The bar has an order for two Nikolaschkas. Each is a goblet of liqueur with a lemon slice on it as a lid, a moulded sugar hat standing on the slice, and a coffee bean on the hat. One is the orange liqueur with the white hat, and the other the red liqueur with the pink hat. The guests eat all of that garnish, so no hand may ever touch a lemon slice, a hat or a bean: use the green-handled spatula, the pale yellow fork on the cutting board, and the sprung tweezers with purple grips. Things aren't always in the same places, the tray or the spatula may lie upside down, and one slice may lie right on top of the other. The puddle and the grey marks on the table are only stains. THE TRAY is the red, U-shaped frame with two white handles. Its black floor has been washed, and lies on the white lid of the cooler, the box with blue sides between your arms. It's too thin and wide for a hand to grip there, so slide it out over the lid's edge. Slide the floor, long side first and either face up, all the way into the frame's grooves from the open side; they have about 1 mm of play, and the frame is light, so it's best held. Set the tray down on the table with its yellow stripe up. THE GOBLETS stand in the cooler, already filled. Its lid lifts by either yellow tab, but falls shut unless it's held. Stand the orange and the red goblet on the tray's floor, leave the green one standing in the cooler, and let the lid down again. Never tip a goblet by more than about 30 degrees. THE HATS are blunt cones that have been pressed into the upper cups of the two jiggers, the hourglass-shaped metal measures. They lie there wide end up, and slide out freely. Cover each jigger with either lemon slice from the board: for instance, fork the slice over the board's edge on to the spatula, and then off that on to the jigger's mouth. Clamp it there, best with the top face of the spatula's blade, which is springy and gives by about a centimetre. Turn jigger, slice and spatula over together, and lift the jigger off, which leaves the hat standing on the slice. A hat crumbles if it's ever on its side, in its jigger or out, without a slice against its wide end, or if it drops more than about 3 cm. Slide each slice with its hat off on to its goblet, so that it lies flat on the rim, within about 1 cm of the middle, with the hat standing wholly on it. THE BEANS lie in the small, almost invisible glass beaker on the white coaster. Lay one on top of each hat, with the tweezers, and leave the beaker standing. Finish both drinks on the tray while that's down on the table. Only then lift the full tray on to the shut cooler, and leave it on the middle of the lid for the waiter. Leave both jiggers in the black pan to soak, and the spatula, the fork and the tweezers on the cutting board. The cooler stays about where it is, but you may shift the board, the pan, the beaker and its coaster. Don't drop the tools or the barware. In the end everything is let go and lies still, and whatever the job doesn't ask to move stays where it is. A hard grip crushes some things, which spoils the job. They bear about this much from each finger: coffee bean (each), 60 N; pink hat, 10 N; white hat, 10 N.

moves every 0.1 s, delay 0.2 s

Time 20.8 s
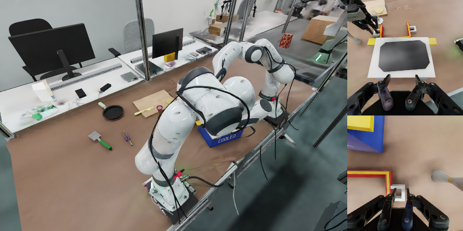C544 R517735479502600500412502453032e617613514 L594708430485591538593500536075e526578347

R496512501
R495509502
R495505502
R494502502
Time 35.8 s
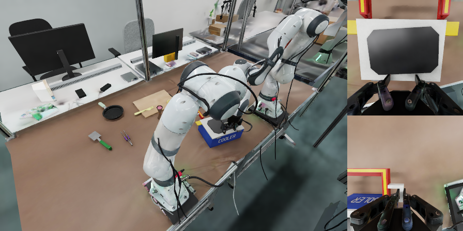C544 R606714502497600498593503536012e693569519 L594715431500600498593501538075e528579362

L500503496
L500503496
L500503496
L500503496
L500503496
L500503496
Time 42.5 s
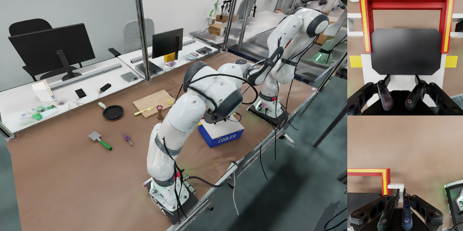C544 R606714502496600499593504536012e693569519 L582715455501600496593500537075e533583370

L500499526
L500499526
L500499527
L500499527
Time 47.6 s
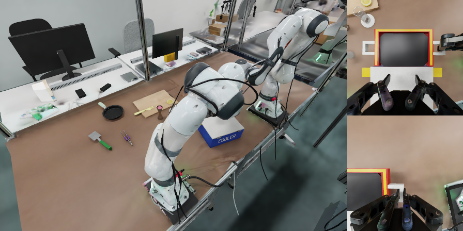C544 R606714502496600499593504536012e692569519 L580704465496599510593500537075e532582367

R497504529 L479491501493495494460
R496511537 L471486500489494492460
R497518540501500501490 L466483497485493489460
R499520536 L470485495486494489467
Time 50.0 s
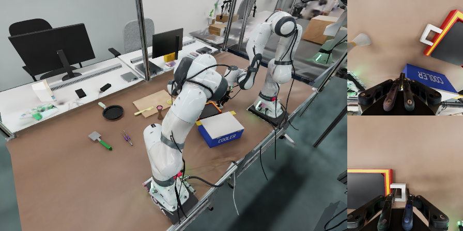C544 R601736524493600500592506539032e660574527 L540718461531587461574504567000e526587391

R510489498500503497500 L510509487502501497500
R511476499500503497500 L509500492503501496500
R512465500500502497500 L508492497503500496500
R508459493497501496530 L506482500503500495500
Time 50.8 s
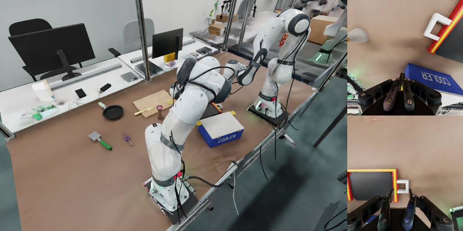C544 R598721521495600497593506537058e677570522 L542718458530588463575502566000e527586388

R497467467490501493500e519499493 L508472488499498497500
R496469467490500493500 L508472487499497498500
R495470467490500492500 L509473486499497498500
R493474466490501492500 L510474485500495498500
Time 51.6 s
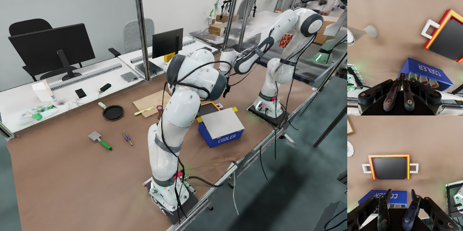C544 R590699503502598482593505537062e687569520 L542705456530590469569502572000e517577379

R483499451489500491500 L512482484500492497500
R481504450489500490500 L512483485499492496500
R480507449489501489500 L513484485499492496500
R480507449488502489500 L513485485498493495500
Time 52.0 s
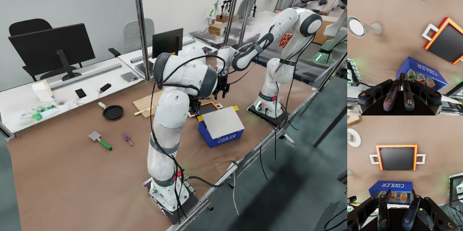C544 R584693491505596474592506538062e683569519 L542700455530592474562502578000e504572375

R479507449488502489500 L516481483498490494500e410499501
R479507449489502489500 L517477480499488494500
R486508462492503490500 L517473479500485496500
R493510475494503491500 L517471478501484497500
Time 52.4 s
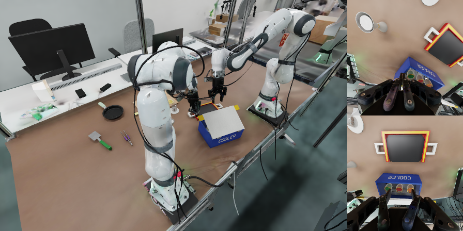C544 R577691478509593466592505539062e674570519 L543698453530593478554502584000e484570374

R499511485496504492500 L514472477501483499500
R503510490496504493500 L512475477501483500500
R505509491497504493500 L510478476501483502500
R506509492497504494500 L508480476501483502500
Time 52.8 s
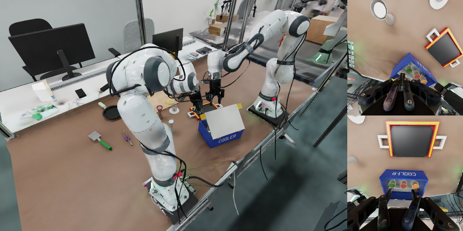C544 R574692474511592463592504539062e669571519 L547690448533593486539500592000e468571369

R506509492497503494500 L507482476500483503500
R506509492497503494500 L506483477500483503500
R506509492497503494500 L503489483500488502500
R506509492497503494500 L502491485500489502500
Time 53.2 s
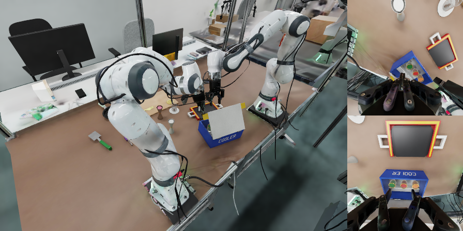C544 R574692474511592463592504539062e668571519 L550684442531595493522500598000e462572361

R506510492497503494500 L501493486500490503500
R504509494498503494500 L500494487500490503500
R502508496499502496500 L500495489500492503500
R500505497499502497500 L499496491500493502500
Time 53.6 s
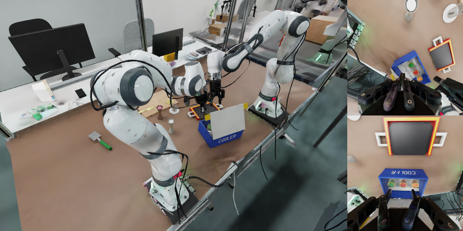C544 R575693473514591462592502538062e668571519 L552681438530595497512500599000e459572356

R500504497499502497500 L499497492500493502500e491503494
R500503497499502498500 L499497492499493502500e490504496
R500503497499502498500 L500496491499493502500
R500503497499502498500 L502496490499494501500
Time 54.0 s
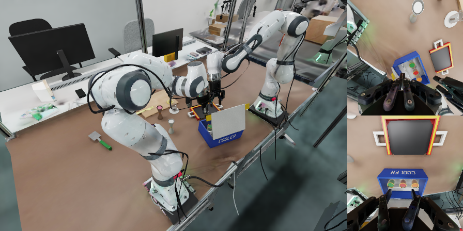C544 R575693473514591461593502538062e667572519 L552680436527596500505499600000e458573353

R501503498499502498500 L502497492499496501500
R501503498 L501498494e495502500
R501504498 L499499497e497501501
R501503499 L499500498
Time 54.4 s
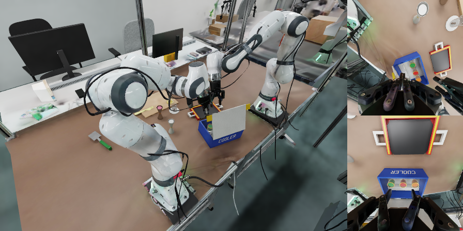C544 R575693472514591461593502537062e667572519 L553679434527596501500499600000e456573352

R500503499 L499500498
R500503499 L499501498
R500503499 L499501498
R500503499 L499501498
R500503499 L499501498
R500503499 L499501498
L499501498
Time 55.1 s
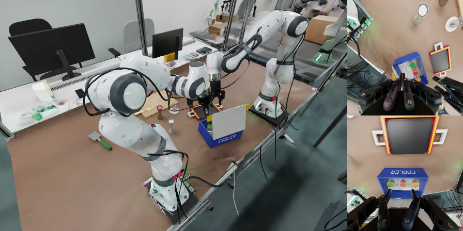C544 R575694472514591461593501537062e666572519 L553679434527596502500498600000e455574352

L499500498
L499500498
L499500498
hold
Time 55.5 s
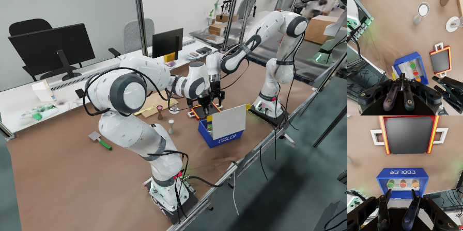C544 R575694472515591460593500536062e666572519 L553679434527596501499499600000e455574353

hold
hold
hold
hold
hold
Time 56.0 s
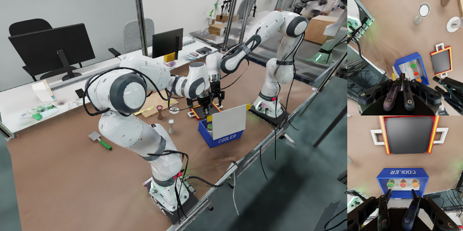C544 R575694472515591460593500536062e665572519 L552679433526596500499500600000e455574353

hold
R504507491504500501500
R508515481508500503500
R511524472513499505500
R514533468517498507500
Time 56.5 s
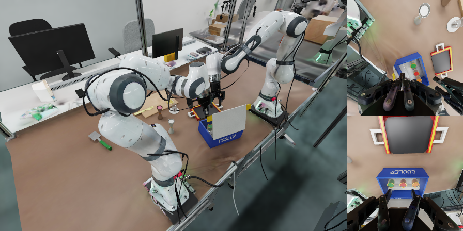C544 R576694470515591461594500535062e665572518 L552679433526596500500500600000e455574353

R515534471517498507500
R514537475515498507500
R511538480514498507500
R506532488511497506500
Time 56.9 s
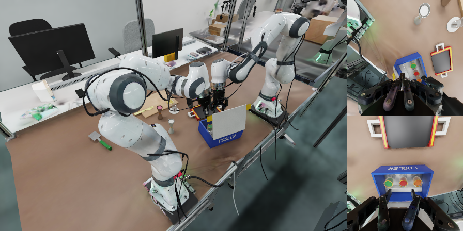C544 R580702458511596474594498535062e663573515 L552679433526596500500500600000e455574353

R503531494507497505500
R500530500504498504500
R499523504503498504500
R499522505503498503500
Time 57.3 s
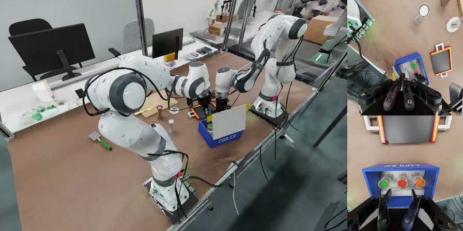C544 R582711454509598481594498535062e659575512 L552679433526596500499500600000e455574353

R500520505503498503500
R499519504502498504500
R499515504502497504500
R500514504502497504500
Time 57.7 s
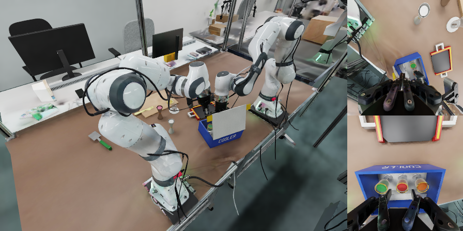C544 R582716454509598482594498535062e655577511 L552679433526596500499500600000e455574353

R501513505502497503500
R501513505502497503500
R500514505502497503500
R500514505502497504500
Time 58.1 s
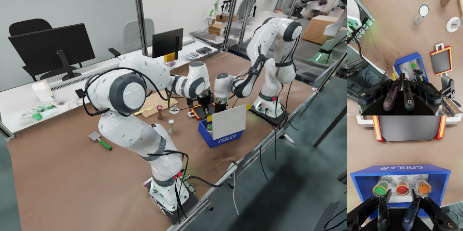C544 R582719454509598482594498535062e653578511 L552679433526596500499500600000e455574353

R500513505502497504500
R500510505502497504500
R500507505502497503500
R500504505502497503500
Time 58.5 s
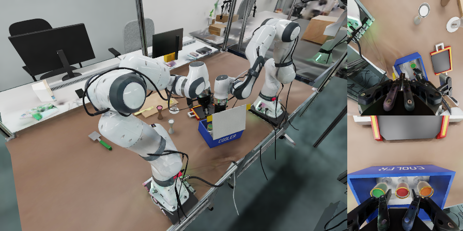C544 R582722454509598482594498535062e651579510 L552679433526596500499500600000e455574353

R500503505502497504500
R500503505502497504500
R500503505502497504500
R501503505502497503500
R501503505502497503500
R501503505502498503500
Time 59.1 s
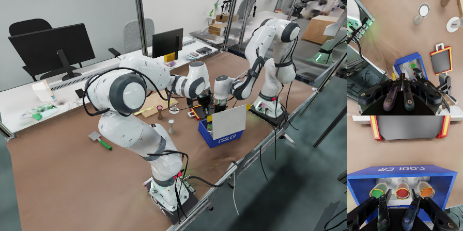C544 R581722454508598482594499535062e651579510 L552679433526596500499500600000e455574353

R501502504502498502500
R501502504502498502500
R501502504
R501502503
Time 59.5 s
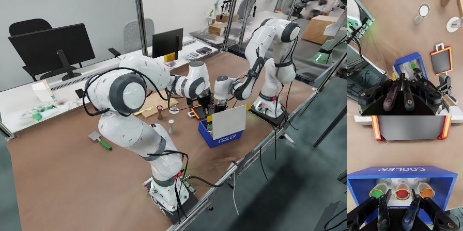C544 R581722454508598483593499536062e651579510 L552679433526596500499500600000e455574353

R501502503
R501502503
R501502503
R501502503
R501502503
R501501502
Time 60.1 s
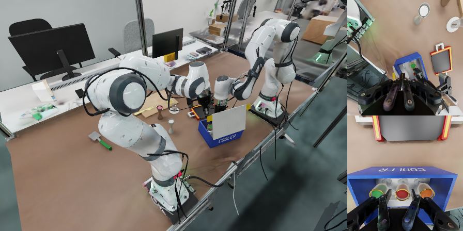C544 R581723454508598484593499537062e651579510 L552679433526596500499500600000e455574353

hold
hold
hold
R501499500500500501460
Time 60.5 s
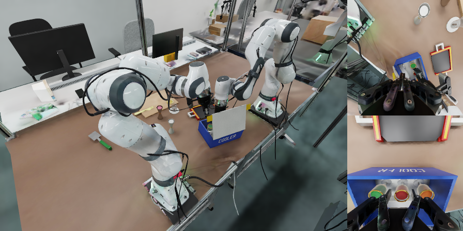C544 R582723455507598484593499537062e651579510 L552679433526596500499500600000e455574353

R501499500500500501460
R501499500500500500460
R501499500500500500460
R501499500500500500460
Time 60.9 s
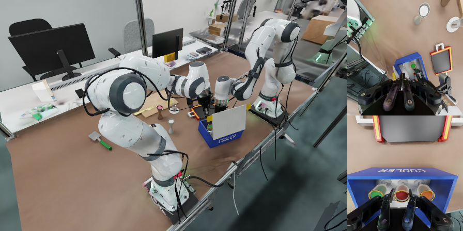C544 R581723455507598484593500537043e651579510 L552679433526596500499500600000e455574353

R501499500500500500460
R501499500500500500460
hold
hold
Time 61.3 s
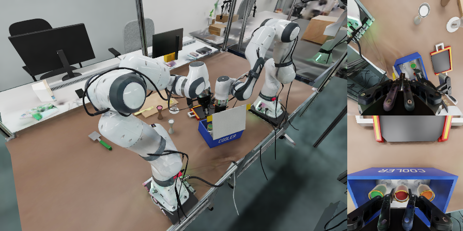C544 R581723455507598484593500537043e652578511 L552679433526596500499500600000e455574353

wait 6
R501485500
R501471500
R501456501
R502444502
R502437502
R502435500
R496442509
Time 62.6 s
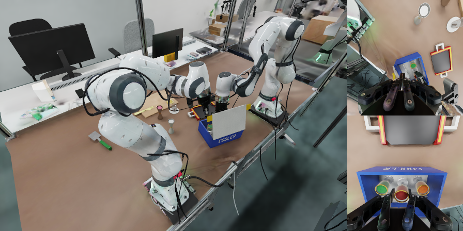C544 R581712456505599486592500538043e659575512 L552679433526596500499500600000e455574353

R491450518497501498490
R485466528496501498490
R481480535496500497490
R479489537495499497490
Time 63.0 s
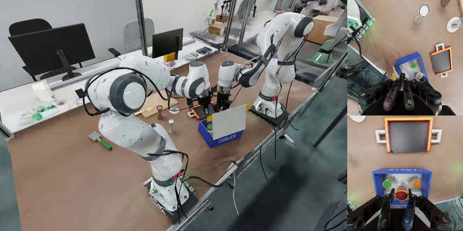C544 R580697462504599488593501536043e669572514 L552679433526596500499500600000e455574353

R478494537495498497490
R477494535495498497490
R478494532495498498490
R477502530495498498490
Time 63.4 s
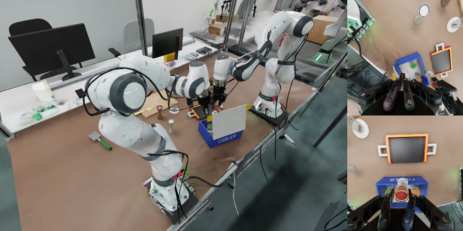C544 R575697476504599488594500535043e670571517 L552679433526596500499500600000e455574353

R477510530495497498490
R479513524495497497490
R478523520495497498490
R476530517495497499490
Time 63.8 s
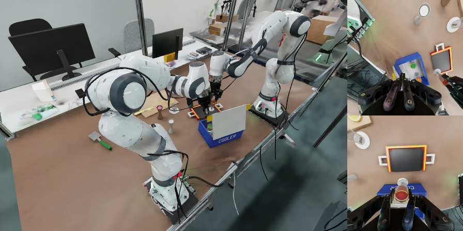C544 R571698488505599488594500535043e668572519 L552679433526596500499500600000e455574353

R478527511496497499490
R479530511496497499490
R479529511496497499490
R479527511496497500490
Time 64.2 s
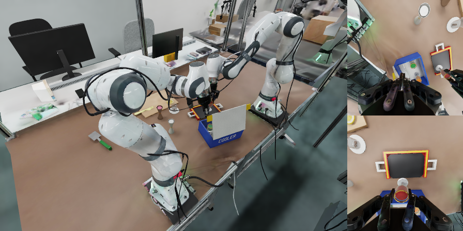C544 R569707493506599487594499535043e661573520 L552679433526596500499500600000e455574353

R480525511497498500490
R481522509497498500490
R482518507497497500490
R483515506497497501490
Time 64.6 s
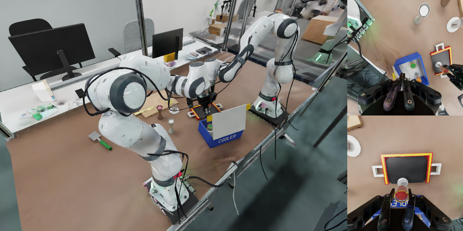C544 R567714497507599486594499535043e655576521 L552679433526596500499500600000e455574353

R484512505497497501490
R485511505498497501490
R486508503498497500490
R486508502498497500490
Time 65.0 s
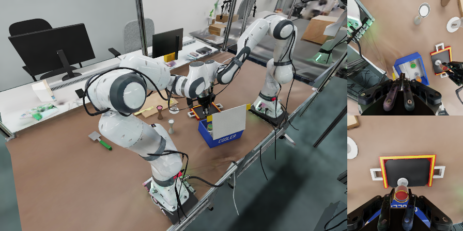C544 R566718499506599486594499535043e652577521 L552679433526596500499500600000e455574353

R487509502498497500490
R487511502498497501490
R487509502498497501490
R488507502498497500490
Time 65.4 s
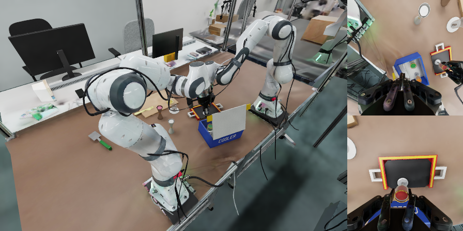C544 R565720499507599486594499535043e650578522 L552679433526596500499500600000e455574353

R488504502498498500490
R488503502498498500490
R488502502498497501490
R488502502498497500490
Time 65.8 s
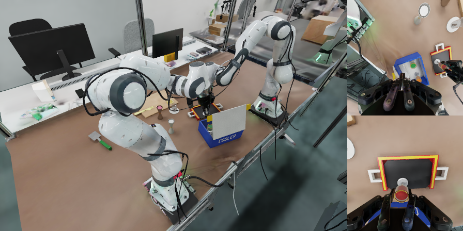C544 R565721499506599485594499535043e649579522 L552679433526596500499500600000e455574353

R488502502498497500490
R489502502498498500490
R489502502498498500490
R489503502498497500490
R489503502498497500490
R489503501498497500490
R489502501498498500490
R489502501498498500490
R489502501498498500490
R489502501498498500490
R489502501498498500490
R490503501498498500490
R494503500
R497502498
R500500497
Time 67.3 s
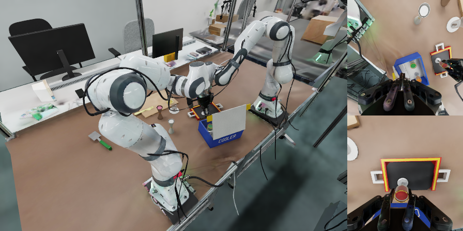C544 R562722500506599485593500537043e648580522 L552679433526596500499500600000e455574353

R501500496
R502500496
R502500496498500499519
R502500496498500499519
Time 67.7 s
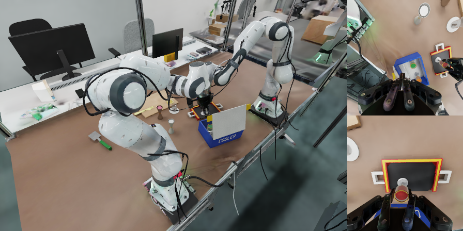C544 R562722500506599485593500537043e647580522 L552679433526596500499500600000e455574353

R502500496498500499519
R502500496498500499514
R502500496
R502500497
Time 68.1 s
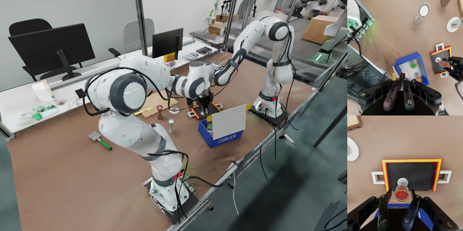C544 R562722500506599485593500537062e647580522 L552679433526596500499500600000e455574353

R502500498
R501500498
hold
hold
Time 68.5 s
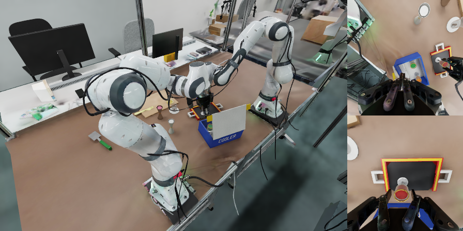C544 R562722500506599484593500537062e647580522 L552679433526596500499500600000e455574353

hold
hold
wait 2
R500488499
R500477499
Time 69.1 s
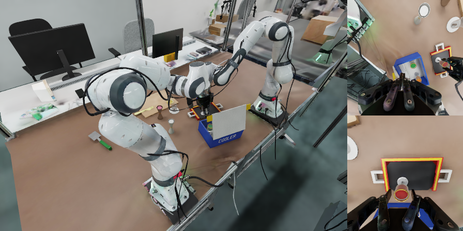C544 R562722499506598483593500537062e647580522 L552679433526596500499500600000e455574353

R507464492
R516454486
R529449475
R540448466
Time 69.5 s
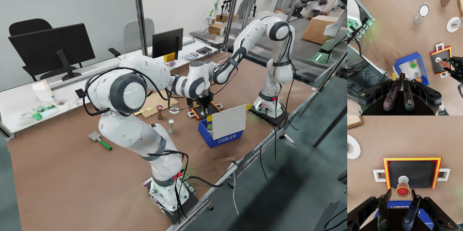C544 R562716498508598483593499538062e651578521 L552679433526596500499500600000e455574353

R547458464501502501500
R549469466501503501500
R546478473501503501500
R545489476502504500500
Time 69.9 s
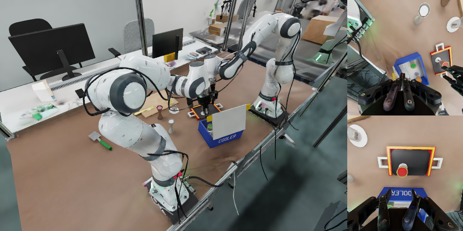C544 R570703485508598481592500540062e661574519 L552679433526596500499500600000e455574353

R544497476502504500500
R542501476502504500500
R541504476502504501500
R537505478502504502500
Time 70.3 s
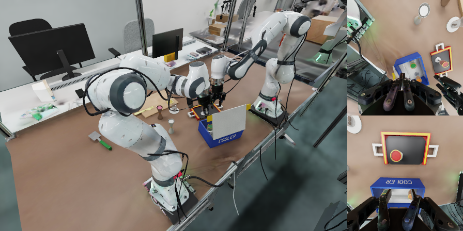C544 R581701476510597480591499540062e670571517 L553679433526596500499500600000e455574353

R533506482502504503500
R528505487502504503500
R520502495502504504500
R516501497502505504500
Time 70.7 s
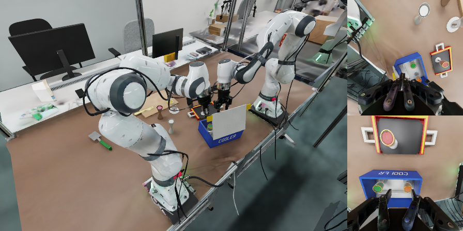C544 R590703467512597480591498541062e673570516 L553679433526596500500500600000e455574353

R515501498502505504500
R515501498502505503500
R514500498502504503500
R513500499502504503500
